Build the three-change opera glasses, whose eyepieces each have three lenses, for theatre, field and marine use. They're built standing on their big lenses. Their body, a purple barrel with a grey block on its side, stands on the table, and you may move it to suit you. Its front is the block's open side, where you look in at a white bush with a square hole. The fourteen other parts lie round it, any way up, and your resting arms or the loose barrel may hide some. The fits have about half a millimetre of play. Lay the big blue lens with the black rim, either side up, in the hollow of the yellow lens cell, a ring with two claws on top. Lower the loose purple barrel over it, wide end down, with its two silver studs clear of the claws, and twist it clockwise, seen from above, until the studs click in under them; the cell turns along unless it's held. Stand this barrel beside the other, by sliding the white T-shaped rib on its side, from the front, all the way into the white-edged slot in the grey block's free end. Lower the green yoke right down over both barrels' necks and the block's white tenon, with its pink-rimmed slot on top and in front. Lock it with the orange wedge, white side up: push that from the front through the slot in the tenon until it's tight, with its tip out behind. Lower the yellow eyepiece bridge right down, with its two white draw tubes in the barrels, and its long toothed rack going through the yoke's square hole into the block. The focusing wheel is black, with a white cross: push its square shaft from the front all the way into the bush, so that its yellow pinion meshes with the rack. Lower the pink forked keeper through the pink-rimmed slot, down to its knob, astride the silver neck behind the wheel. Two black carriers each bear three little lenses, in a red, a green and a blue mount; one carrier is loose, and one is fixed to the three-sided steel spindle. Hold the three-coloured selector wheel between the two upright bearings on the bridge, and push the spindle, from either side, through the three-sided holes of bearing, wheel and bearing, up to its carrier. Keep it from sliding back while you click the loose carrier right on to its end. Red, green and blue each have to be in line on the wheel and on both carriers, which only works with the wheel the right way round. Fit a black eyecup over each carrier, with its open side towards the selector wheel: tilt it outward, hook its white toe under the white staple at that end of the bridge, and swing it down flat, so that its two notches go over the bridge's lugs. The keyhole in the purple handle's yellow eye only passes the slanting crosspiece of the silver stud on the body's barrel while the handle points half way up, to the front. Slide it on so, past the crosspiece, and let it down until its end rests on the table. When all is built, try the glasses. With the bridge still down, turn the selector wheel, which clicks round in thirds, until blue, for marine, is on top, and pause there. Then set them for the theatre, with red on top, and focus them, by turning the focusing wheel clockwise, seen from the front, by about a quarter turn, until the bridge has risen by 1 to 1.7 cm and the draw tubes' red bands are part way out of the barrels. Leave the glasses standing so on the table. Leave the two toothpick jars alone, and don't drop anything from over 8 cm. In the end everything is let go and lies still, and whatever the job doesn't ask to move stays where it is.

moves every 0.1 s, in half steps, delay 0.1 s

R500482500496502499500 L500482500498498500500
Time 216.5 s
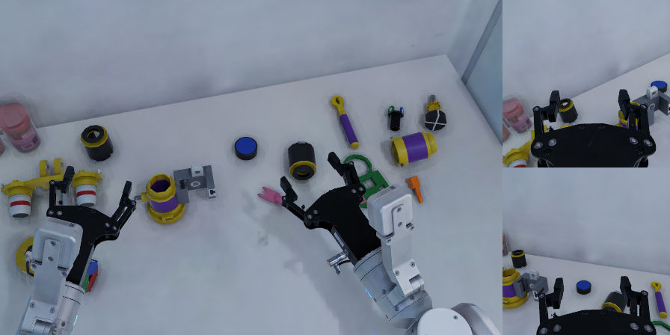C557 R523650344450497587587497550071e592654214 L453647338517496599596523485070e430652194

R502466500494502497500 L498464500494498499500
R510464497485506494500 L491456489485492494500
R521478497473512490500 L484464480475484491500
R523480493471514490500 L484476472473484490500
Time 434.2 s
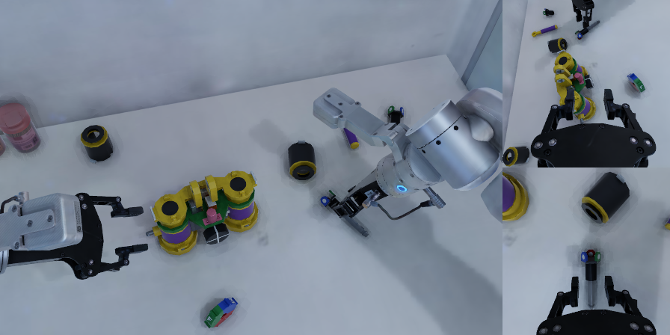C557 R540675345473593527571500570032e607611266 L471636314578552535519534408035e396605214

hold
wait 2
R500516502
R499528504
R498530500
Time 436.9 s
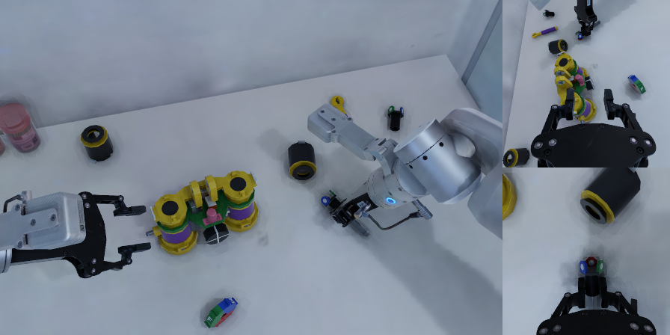C557 R539681346474592528570499571017e607607268 L473636315578551536519535408035e397605215

R463438487526476499490 L523520509
R476464487516484500490e519474496 L513514506
R470472484516486498490e514474498 L504508503
R460464481525480495490 L498504502
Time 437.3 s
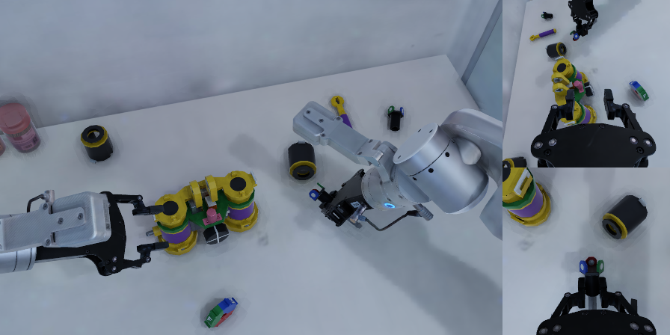C557 R532671343470587539559485579017e612603266 L476638316578551535519534408035e398606217

R460472481516482500490 L498504500
R464478481516484500490 L498504500
R454472478524478499490 L498504500
R461480477516482500490
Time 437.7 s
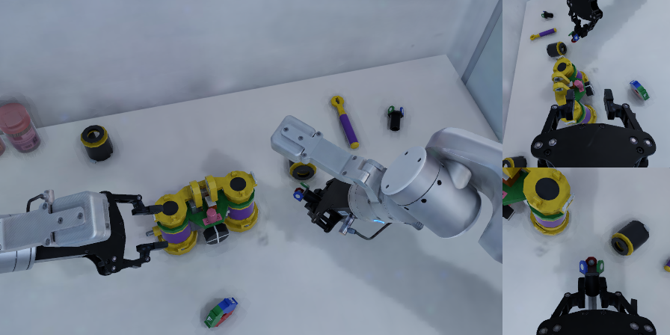C557 R524666339464581546548474583017e613602266 L476638317578551535519534408035e398607217

R465480477516484498490
R452470480525480497490
R458480478514484500490
R460480479516484500490
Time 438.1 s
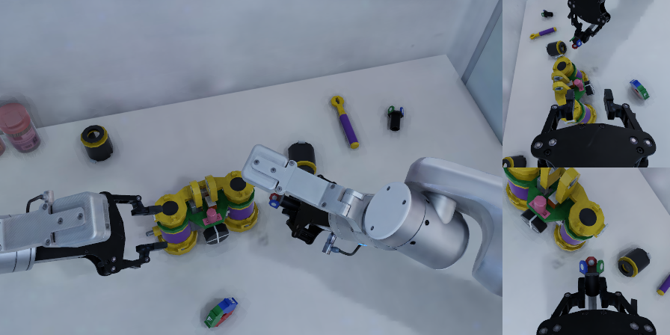C557 R516662335460576551539463585017e613601265 L476639317578552535519534408035e398607217

R449470475524478499490
R459480474514482500490e497488506
R458478478516484500490
R449468477527478497490
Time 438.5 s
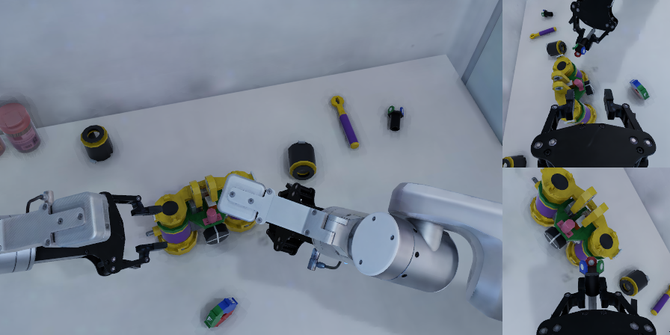C557 R507657331453567557526449582017e613600266 L476639317578552535519534408035e398607217

R457480476516482498490
R459480476514484500490
R451472477522480499490
R459478476516482500490
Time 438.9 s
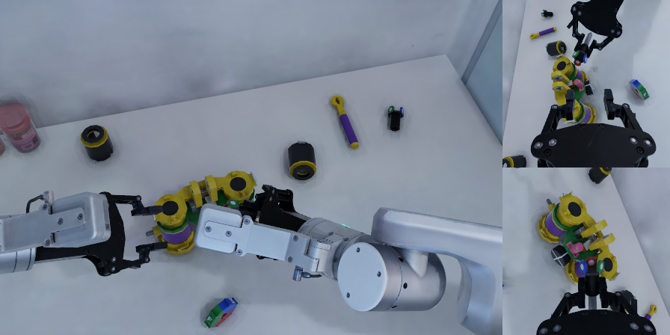C557 R500653328447560559516439577017e611599268 L476639317578552535519534408035e398607217

R466482481512486500490
R468482484514486500490
R464482481514486500490
R472486486510490499490
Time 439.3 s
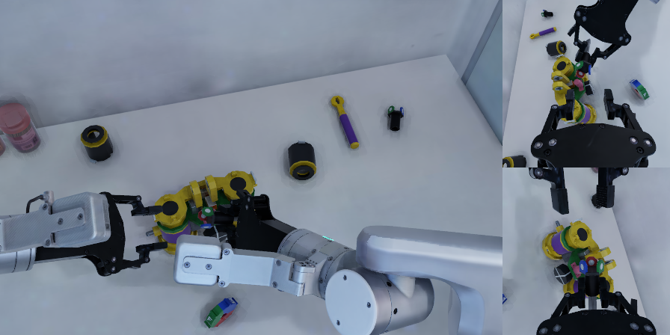C557 R493649324441555559508431572017e610598269 L476639317578552535519534408035e398607217

R481490489506492499490
R485490492506494501490
R485492492506494501490
R483492490506494499490
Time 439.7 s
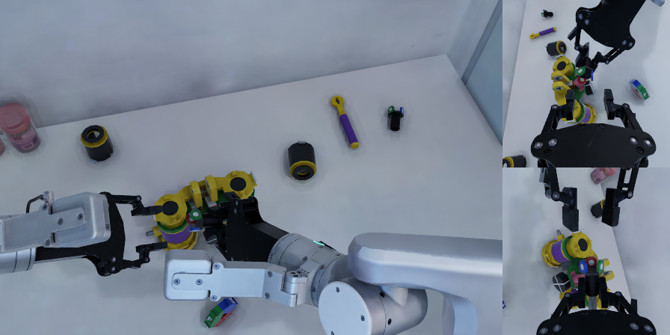C557 R491648323439552559506428569017e609598270 L476639317578552535519534408035e398607217

R483492490506494499490
R483490492506494501490
R485490492506494501490
R489494494504496501490
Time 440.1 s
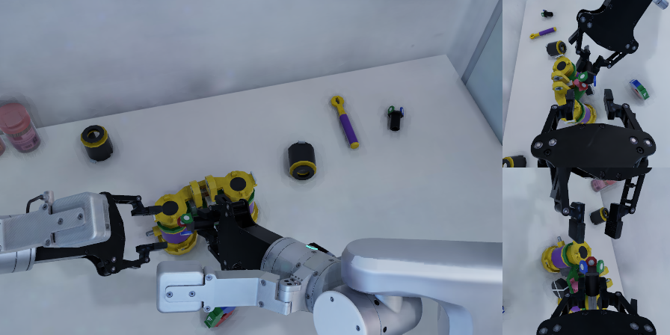C557 R488646322437550559503426567017e608597270 L476639317578552535519534408035e398607217

R492496497
R496498499
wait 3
L513508508
L523514511
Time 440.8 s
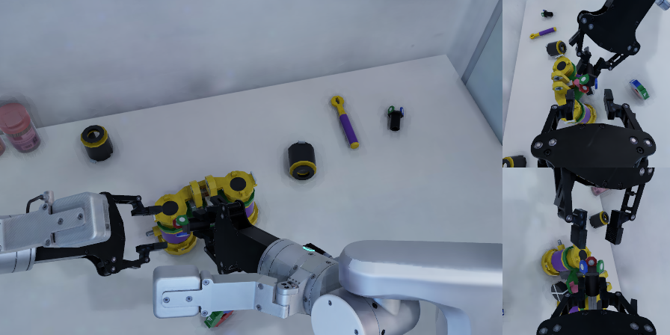C557 R487646321436550559503425566017e607597271 L478640317578552536519534408035e399607218

L523514509
L517512508
L513510508
L513510508
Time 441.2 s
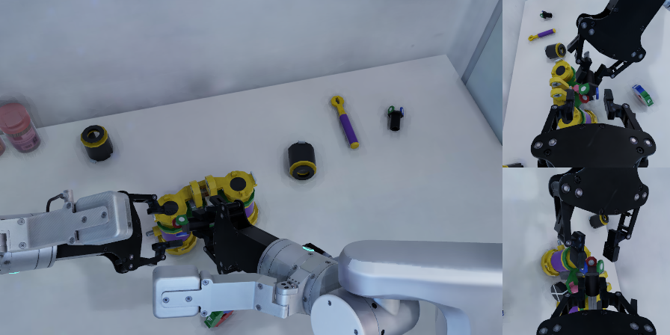C557 R487646321436550559503425566017e607597271 L481642319578552535519534408035e400608220

L511508508
L511508506
L507506505
L505506505
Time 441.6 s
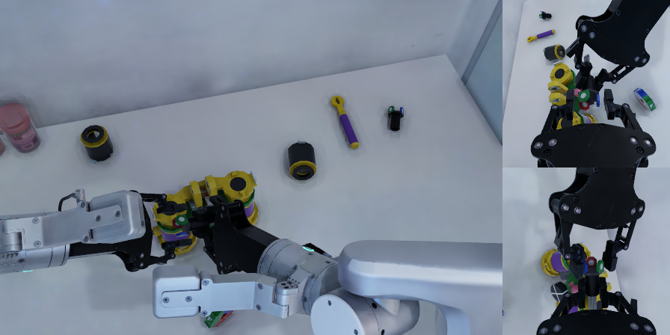C557 R487646321436550559503425566017e607597271 L483643319578552535519534408035e401609222

L505506505
L506504503500502500465
L502502502500502500465
L500500500500500500477
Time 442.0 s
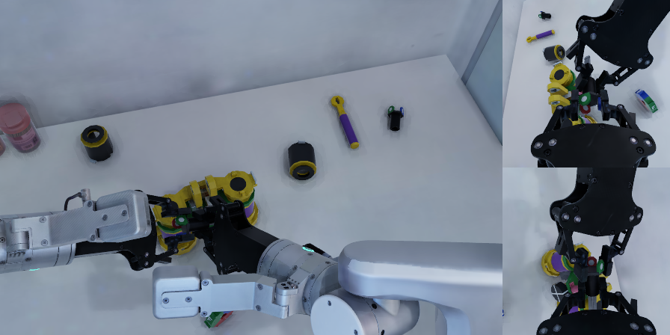C557 R487646321436550559503425566017e607597271 L484644320578552535519534408025e402609222

L500500500500500500477
L500500500500500500477
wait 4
R500500500500500500514
R500500500500500500510
R500500500500500500507
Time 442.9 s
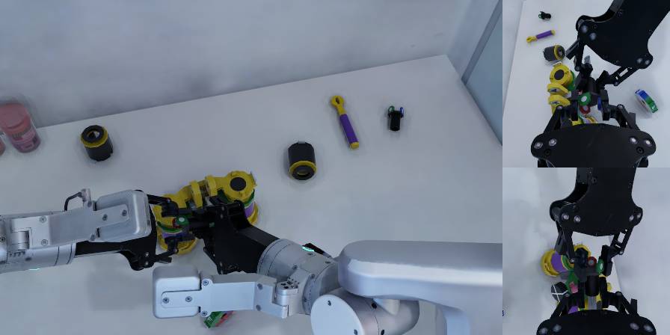C557 R487646321436550559503425566025e608597270 L484644320578552535519534408025e402609222

hold
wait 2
R514488486
R530478474
R543468465498498500500
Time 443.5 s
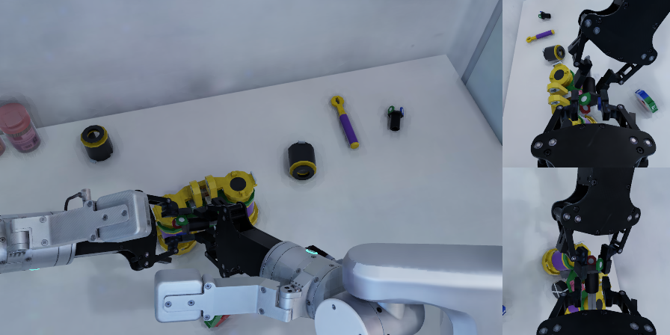C557 R491643318436550558502425566025e612595268 L484644320578552535519534408025e402609222

R548466460
R541470467498498498500
R526494469485488494500 L487490504498494500490
R520510470475480489500 L477480509498490498490
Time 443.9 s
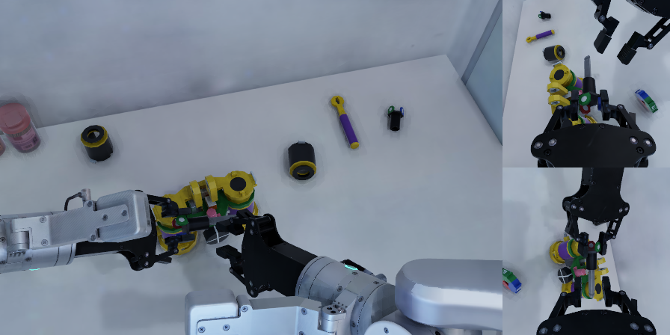C557 R497640309433556549494431572025e618591264 L482643321577552536521533408025e401609221

R512522485476480487500 L457466519499482496490
R501532492475480489500 L445464523495476495490
R498520498487488494500 L464476513497484496490
R494520497487488494500 L462498513499486496490
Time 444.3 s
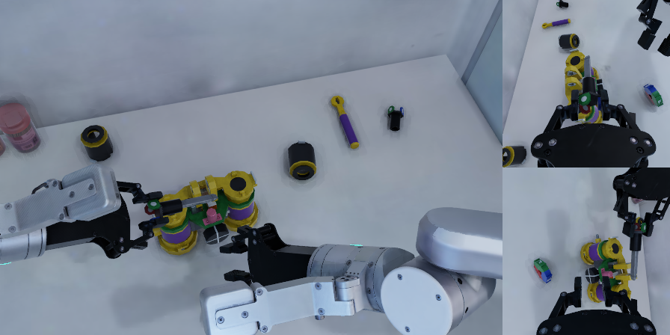C557 R498644308433566534482441579025e618588264 L474638324574551544533530411025e399608219

R489532489477482489500 L447514519497478496490
R494526499485488492500 L453514518496482497490
R492526499485486492500 L466522512496486497490
R489538489475478489500 L466532512495482495490
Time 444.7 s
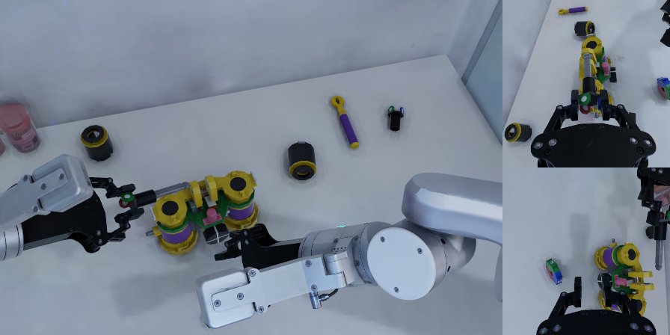C557 R496651305434574513467456584025e612587269 L465642327568550553546527415025e398609215

R487540494473476488500 L466538510495482495490
R487540494473478488500 L473532507497486496490
R487540494474478486500e439518532 L485518504498492498490
R487542492474478486500e433522532 L494506501
